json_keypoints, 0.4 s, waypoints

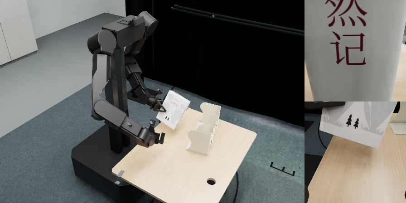R 445 -147 142, -16 93 -33, 99 17 0, 97. L 377 59 153, 98 -1 -21, 7 -93 37, 39. Base. Camera 1179 -1233 1259, -48 67 -56, 82 58 0
{"right": {"points": [463.4, -259.1, 182.5, 386.8, -157.3, 142.2, 502.3, -137.7, 142.7]}, "left": {"points": [259.8, 60.7, 177.5, 379.1, 31.8, 163.7, 375.3, 86.5, 141.9]}, "base": [0.0, 0.0, 0.000]}

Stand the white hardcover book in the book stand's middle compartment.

{"right": {"points": [463.5, -259.0, 182.7, 386.5, -157.3, 142.5, 502.9, -137.5, 142.9]}, "left": {"points": [272.2, 57.0, 164.5, 391.7, 57.6, 149.8, 389.3, 76.8, 144.6]}}
